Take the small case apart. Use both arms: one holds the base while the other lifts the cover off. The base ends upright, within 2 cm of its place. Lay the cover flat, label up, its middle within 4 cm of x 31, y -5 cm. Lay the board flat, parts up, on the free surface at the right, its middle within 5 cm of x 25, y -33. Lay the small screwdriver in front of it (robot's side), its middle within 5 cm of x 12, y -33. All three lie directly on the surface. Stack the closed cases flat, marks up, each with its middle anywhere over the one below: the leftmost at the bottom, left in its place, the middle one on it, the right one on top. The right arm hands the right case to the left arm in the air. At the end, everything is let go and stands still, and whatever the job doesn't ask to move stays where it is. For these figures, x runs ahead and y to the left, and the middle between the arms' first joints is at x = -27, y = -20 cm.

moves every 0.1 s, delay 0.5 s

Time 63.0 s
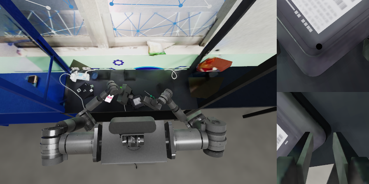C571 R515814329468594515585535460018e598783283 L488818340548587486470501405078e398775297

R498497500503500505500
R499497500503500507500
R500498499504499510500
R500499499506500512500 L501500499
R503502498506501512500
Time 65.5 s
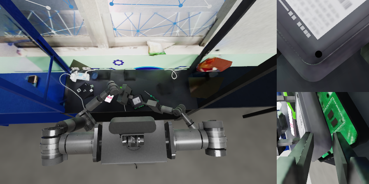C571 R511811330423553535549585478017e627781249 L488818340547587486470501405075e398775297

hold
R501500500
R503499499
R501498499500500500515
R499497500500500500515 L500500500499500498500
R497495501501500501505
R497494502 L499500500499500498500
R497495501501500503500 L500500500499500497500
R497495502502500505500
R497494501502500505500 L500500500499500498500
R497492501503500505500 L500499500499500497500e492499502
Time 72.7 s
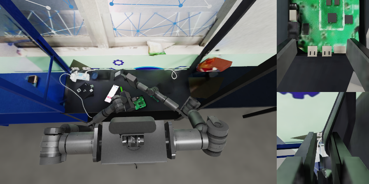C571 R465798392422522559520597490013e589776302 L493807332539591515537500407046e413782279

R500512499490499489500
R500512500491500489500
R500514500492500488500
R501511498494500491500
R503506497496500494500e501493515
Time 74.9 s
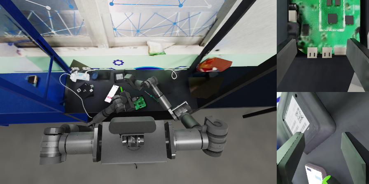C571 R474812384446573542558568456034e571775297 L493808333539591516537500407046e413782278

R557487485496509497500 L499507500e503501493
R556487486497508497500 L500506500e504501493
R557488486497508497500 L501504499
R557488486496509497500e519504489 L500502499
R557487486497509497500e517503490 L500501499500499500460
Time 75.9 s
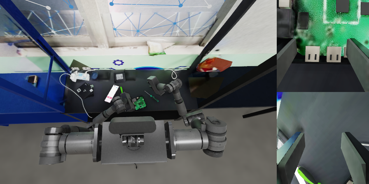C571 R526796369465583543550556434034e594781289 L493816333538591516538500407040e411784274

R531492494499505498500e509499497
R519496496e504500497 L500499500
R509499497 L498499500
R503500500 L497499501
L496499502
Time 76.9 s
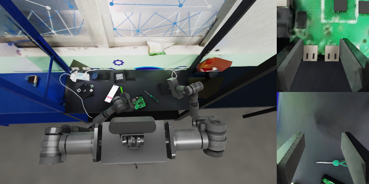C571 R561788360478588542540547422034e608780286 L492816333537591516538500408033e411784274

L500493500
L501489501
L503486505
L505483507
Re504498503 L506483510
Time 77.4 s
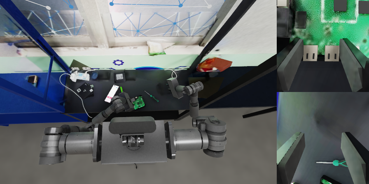C571 R561788360478588542540547422034e608780286 L490816333537592515538500408033e410784274

Re505498503 L507484512
L506488510
L504492507
L502496503e496498508
L501498501e495499506
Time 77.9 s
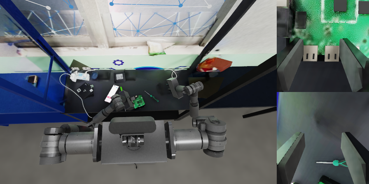C571 R561788360478588542540547422034e608780286 L490810335536592515538500407033e413782278

hold
hold
hold
L503501505
L506501510
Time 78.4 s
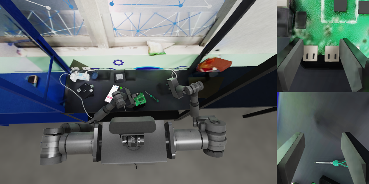C571 R561788360478588542540547422034e609780286 L493805339537592515538500408033e415780283

L514501522500499499490
L520501533500498499490
L524501541500497500490e510479538
L529500547500497500490e510473545
L526501551500498501490
L528499551500497500490
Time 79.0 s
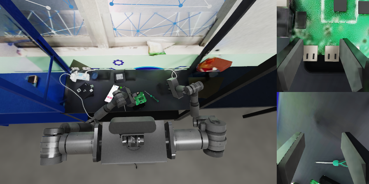C571 R561788360478588542540547422034e609780287 L494806342537592515539500408033e416778286

L528500547e514464539
L525503541500498500490e510462539
L515504534
L509509522
L507510510
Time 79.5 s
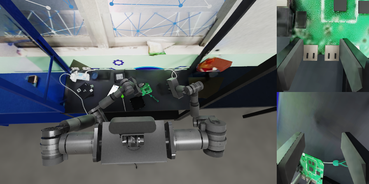C571 R561788360478588542540547422034e609780287 L507808365537591516543498410033e422767303

L501514503e495496507
L500515500e493498506
L498513501
L499509500
L500506499
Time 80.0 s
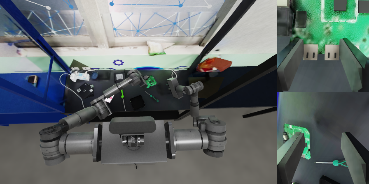C571 R561788360478588542540547422034e609780287 L517812382537591517545498411033e428753316

L500503500500499500514
L500501500500499500512
L500500499499500500507
hold
hold
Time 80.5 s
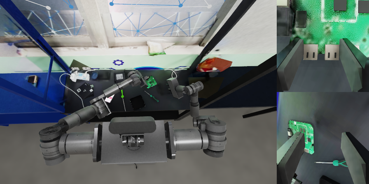C571 R561788360478588542540547422034e609780287 L518817382538591517545498411033e428752318

hold
hold
hold
hold
hold
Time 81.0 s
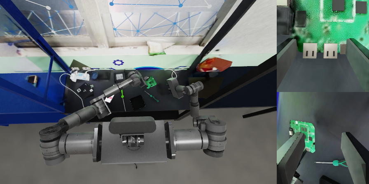C571 R561788360478588542540547422034e609780287 L518818382537591517546498411045e427752318

hold
L499498500
L498495499
L495488498
L492482497
L491477497
L490475497
L490477497e485498507
L491479497e486497508
L492485500
L496490500
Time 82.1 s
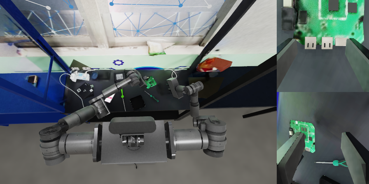C571 R561788360478588542540547422034e609780287 L515812380537591516545498411045e425753318

L498496500
hold
hold
hold
hold
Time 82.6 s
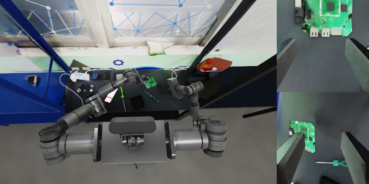C571 R561788360478588542540547422034e609780287 L511801378537591517546497411045e420752320

hold
hold
hold
hold
hold
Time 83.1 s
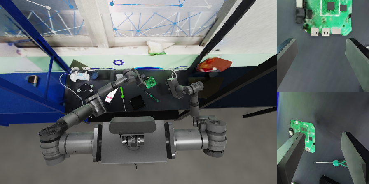C571 R561788360478588542540547422034e609780287 L511801378537591517546498411045e420752321

hold
hold
hold
hold
hold
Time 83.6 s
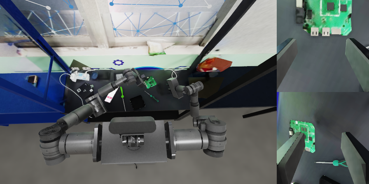C571 R561788360478588542540547422034e609780287 L511801378537591517546497411045e420752321

done
